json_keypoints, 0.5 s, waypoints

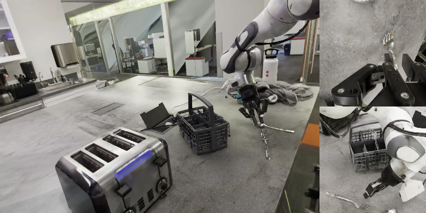R 428 -304 65, -45 43 -78, -86 2 50, 24. Camera 229 567 504, 62 -70 -36, -78 -62 -13
{"arm": {"points": [481.2, -355.5, 159.0, 446.7, -304.2, 53.8, 408.6, -303.3, 76.0]}}

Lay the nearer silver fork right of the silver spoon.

{"arm": {"points": [542.5, -340.3, 246.3, 587.7, -257.0, 166.1, 524.5, -246.6, 166.7]}}
